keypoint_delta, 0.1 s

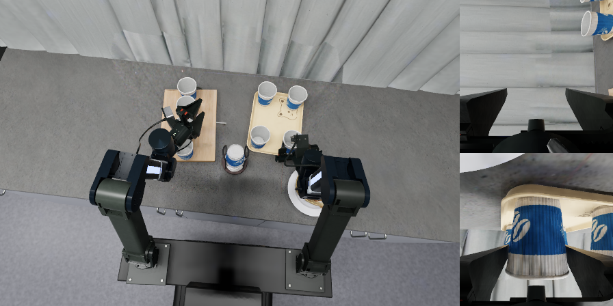R 255 930 364, -10 50 86, -99 0 -12, 72. L -87 747 412, 57 0 82, 1 100 -1, 82. Camera 1002, 1 94 33, 100 -1 0

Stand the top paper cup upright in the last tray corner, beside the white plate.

R500502501494500501503500500 L500500500500504500500495500
